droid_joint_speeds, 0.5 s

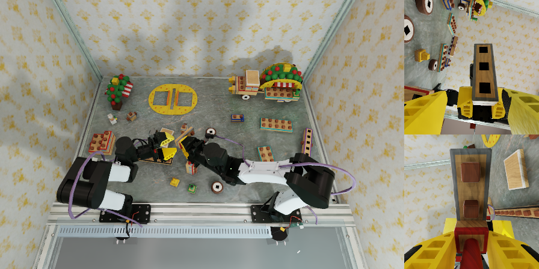R joints 62 85 38 33 12 99, 227 70 181, 61 75 -25, -25 -12 -96, 30. L joints -7 82 10 70 62 -106, 238 114 160, 31 -95 -2, 30 8 95, 62. Camera -165 3 954, 49 -1 -87, 0 -100 1

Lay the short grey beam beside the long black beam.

[0.00, 0.00, 0.00, 0.00, 0.00, 0.00, 1.00, -0.09, 0.14, 0.06, 0.12, -0.07, -0.03, 0.34]
